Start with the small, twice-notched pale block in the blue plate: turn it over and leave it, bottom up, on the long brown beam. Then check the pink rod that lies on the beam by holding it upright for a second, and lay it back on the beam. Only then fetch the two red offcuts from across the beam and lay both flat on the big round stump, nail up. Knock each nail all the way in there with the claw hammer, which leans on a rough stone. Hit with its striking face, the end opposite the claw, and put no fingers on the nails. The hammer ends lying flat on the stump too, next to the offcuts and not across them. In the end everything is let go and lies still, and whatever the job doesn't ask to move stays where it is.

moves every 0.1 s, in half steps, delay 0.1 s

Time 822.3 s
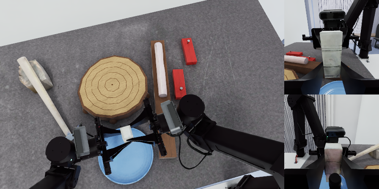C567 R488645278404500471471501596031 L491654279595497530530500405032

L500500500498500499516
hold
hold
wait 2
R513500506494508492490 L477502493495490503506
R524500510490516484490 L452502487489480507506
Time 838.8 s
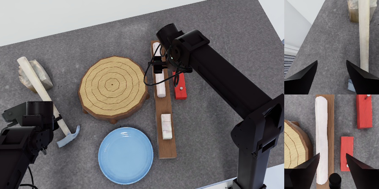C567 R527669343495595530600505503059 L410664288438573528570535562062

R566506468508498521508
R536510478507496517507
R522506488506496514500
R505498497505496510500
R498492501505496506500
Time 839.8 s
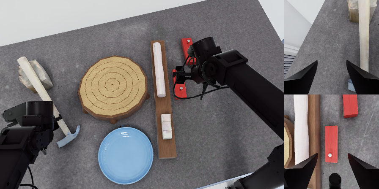C567 R541672336483593532599517503069 L410664288438573528570535562062

R496494501
R498496501
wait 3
R496520507502500501495
R491540516502500501495
R487564523500500500488
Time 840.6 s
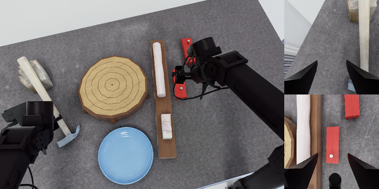C567 R540673337482593533598518504066 L410664288438573528570535562062

R485578527498500499491
R487574527500502500495
R488568526
R492550520
R494540513
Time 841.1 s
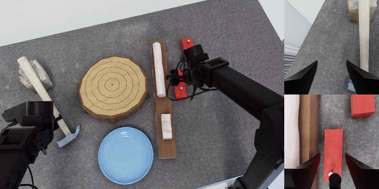C567 R537688343482593533598518504056 L410664288438573528570535562062

R498522508498502499469
R499512502498502499469
R502508499498502499480
R503508497498502499480
R503506497498502499480
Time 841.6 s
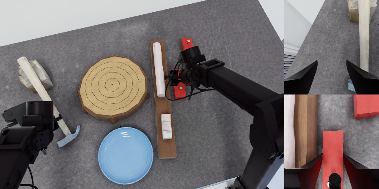C567 R536691344481592533598518504045 L410664288438573528570535562062

R502484499
R503462497
R504426495
R502398494
R502402488
R504420480
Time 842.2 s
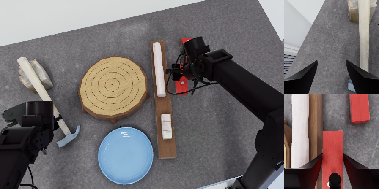C567 R536677344481592534598519504045 L410664288438573528570535562062

R505448478
R503462484
R502478492
R503488497
R502494499
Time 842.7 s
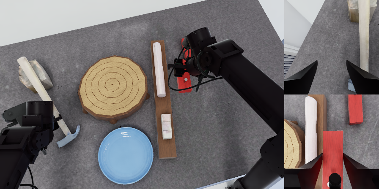C567 R537667341482593532598518504045 L410664288438573528570535562062

R502494501
R502494501
R502494501
hold
hold
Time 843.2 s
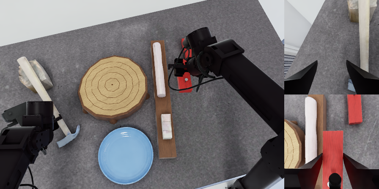C567 R537667341482593532598518503045 L410664288438573528570535562062

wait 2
R470496501500498500490
R443492503500496500490
R394492505500488500490
R367498505498484499490
R356502506501480498490
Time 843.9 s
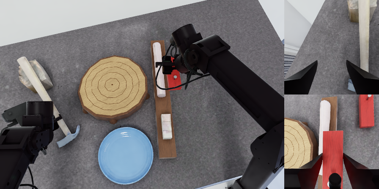C567 R523664342480592533598518509045 L410664288438573528570535562062

R355508503501478498490
R384534504499484496490
R405560504497490495490
R444572504497496495490
R467568505
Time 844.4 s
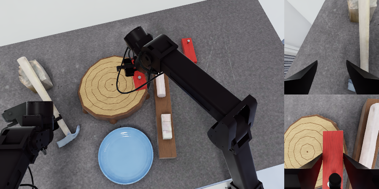C567 R493669343476592531596517523045 L410664288438573528570535562062

R485552508
R491544508
R496528505
R497516503
R497508503500500500514
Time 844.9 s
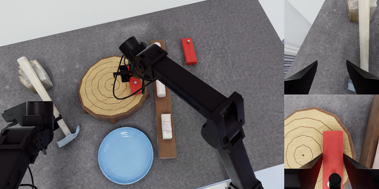C567 R490678343477592531596517523045 L410664288438573528570535562062

R499510502500500500509
R499510502500500500507
R500512500
R500506500
R500506500
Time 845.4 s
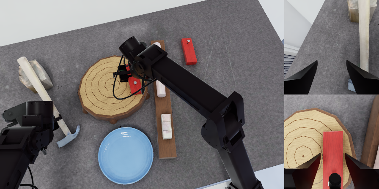C567 R490678344476592531596517523054 L410664288438573528570535562062

R504480495
R507452490
R521428492
R535414494501502498500
R576444517507506496500
R610478538513508491500
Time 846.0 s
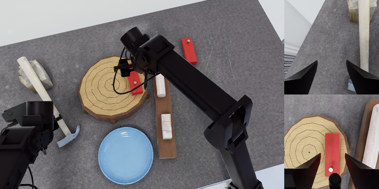C567 R494666343476592532596517523054 L410664288438573528570535562062

R632496560517510491500
R632494568521508492500
R630494567521506492500
R628498567523506492500
R625512562521506492506
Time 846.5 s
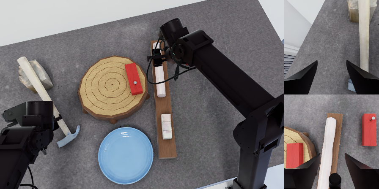C567 R524667356486589544598508515054 L410664288438573528570535562062

R624520561521504492506
R602524555519502493511
R584522547516502495508
R553514533513500498507
R535512523509498499500
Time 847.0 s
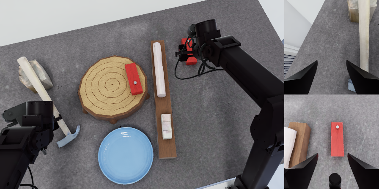C567 R550674368494583555600501510067 L410664288438573528570535562062

R513506512
R501502504
R496498501
R496498501
R496498501
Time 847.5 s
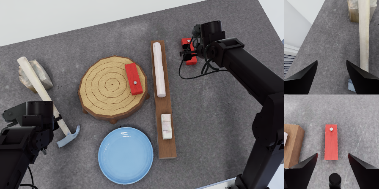C567 R554675370495582557600499510069 L410664288438573528570535562062

R496498501
hold
hold
hold
hold
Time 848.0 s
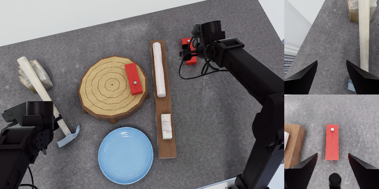C567 R553675370494582557599500511069 L410664288438573528570535562062

hold
R498518512
R497536524
R495558536500500500492
R495566542500500500492
R495562544502500501495
R495554542
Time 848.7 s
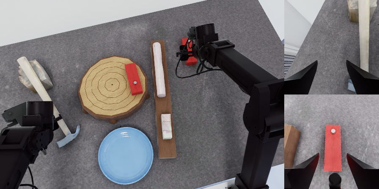C567 R552686377494582557599500511062 L410664288438573528570535562062

R498540533
R499530525
R500516513500502500463
R501506504500502500463
R502502501500500500476
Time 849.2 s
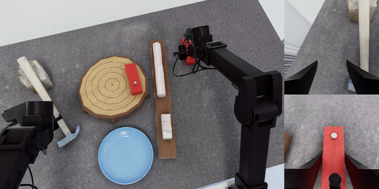C567 R551693383494581558599500511046 L410664288438573528570535562062

R500502500500500500482
R500502500500500500482
R500502500500500500482
R500480500
R500458500
R501420496
R502390494
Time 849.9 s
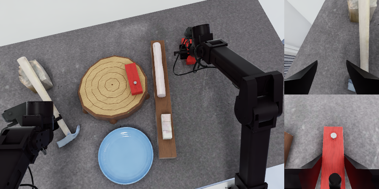C567 R551690383494582557599500511044 L410664288438573528570535562062

R501392490
R503412482
R502446480
R501460484
R500474492
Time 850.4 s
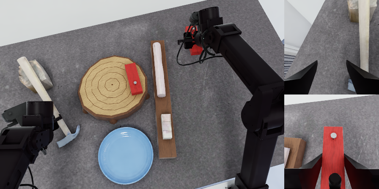C567 R552671381494581558599500511044 L410664288438573528570535562062

R499484496
R498488499
R498490499
R498488499
R498490499
R498492499
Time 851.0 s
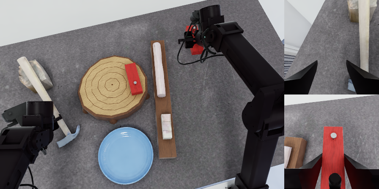C567 R552669380494582557599500511044 L410664288438573528570535562062

R500494500
hold
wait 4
R474492488
R451486476500498500490
R407482457500496500490
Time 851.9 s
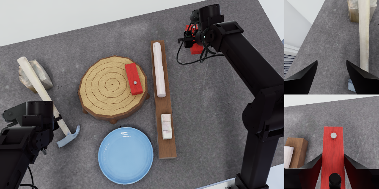C567 R550667379494581558599500511044 L410664288438573528570535562062

R380484442498494501490
R368492434498494499490
R368498432498494499490
R373502436
R373504436500498500490
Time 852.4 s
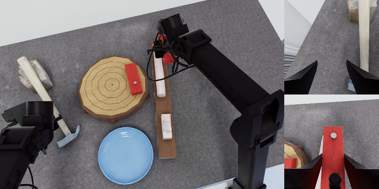C567 R519664365489581557598500519044 L410664288438573528570535562062

R373508438500498500490
R373514436497498497490
R377516437497498495490
R380520436499498496490
R407552448
